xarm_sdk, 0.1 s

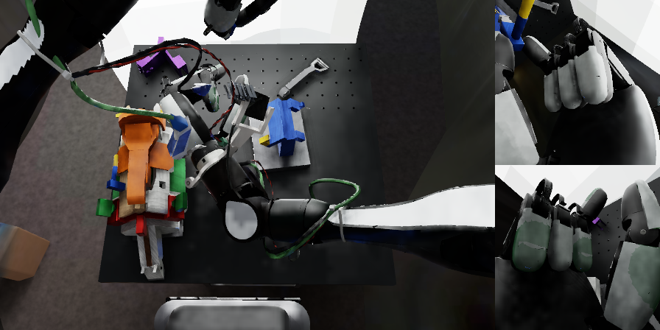R 528 49 159, 84 -32 -43, -45 -87 -22, 18, tips 40 93 67, 43 53 75, 23 76 1, 39 72 -12, 53 71 -25. L 537 41 263, -29 -1 -96, 69 -69 -20, 11, tips 34 -91 74, 36 -58 79, 15 -76 10, 30 -76 -4, 44 -76 -15. Camera 144 0 700, 39 3 -92, 2 -100 -3
right.set_servo_cartesian([527.9, 49.1, 159.2, -152.7, -61.0, -51.6])
right.set_gripper_position(162)
right.move_thumb(40.3, 93.4, 67.4)
right.move_index(43.3, 52.8, 74.7)
right.move_middle(23.1, 75.8, 0.5)
right.move_ring(38.8, 72.3, -11.8)
right.move_little(53.2, 71.1, -24.9)
left.set_servo_cartesian([536.8, 41.3, 263.2, -168.3, 12.1, 47.5])
left.set_gripper_position(96)
left.move_thumb(33.5, -90.9, 73.5)
left.move_index(35.8, -57.9, 79.3)
left.move_middle(14.8, -76.4, 9.9)
left.move_ring(30.5, -76.3, -3.8)
left.move_little(43.9, -76.4, -14.8)

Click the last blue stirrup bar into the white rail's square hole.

right.set_servo_cartesian([569.2, -15.8, 150.1, -157.3, -58.8, -49.1])
right.set_gripper_position(227)
right.move_thumb(40.3, 93.6, 67.4)
left.set_servo_cartesian([507.6, 51.0, 275.5, -166.5, 10.8, 41.7])
left.set_gripper_position(0)
left.move_thumb(33.5, -91.7, 73.8)
left.move_index(35.8, -57.2, 79.6)
